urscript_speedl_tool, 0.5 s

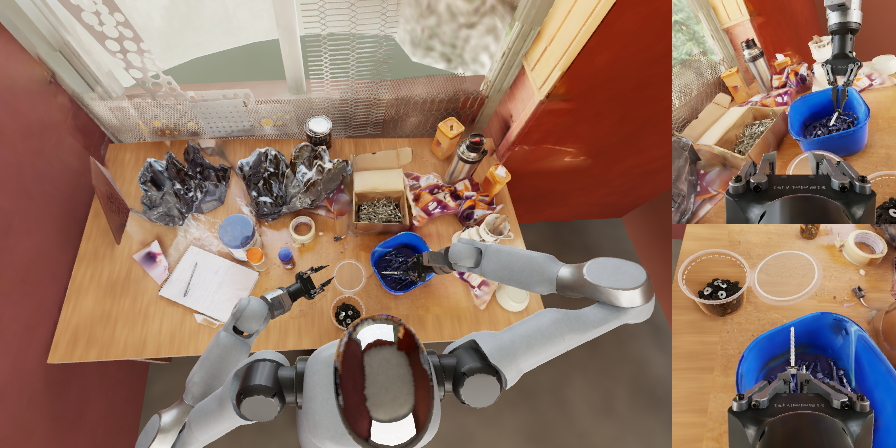R 207 1184 359, -51 85 10, 1 -11 99, 10. L -39 1072 329, 71 43 56, 45 33 -83, 39. Camera 1301, -2 91 42, 100 2 0

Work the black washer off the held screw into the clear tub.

speedl(in_tool([0.189, 0.061, 0.027, -0.13, 0.73, -0.64]), a=5) # right
rq_move(255) # right
speedl(in_tool([0.033, 0.030, 0.161, -0.32, 0.13, 0.35]), a=5) # left
rq_move(159) # left
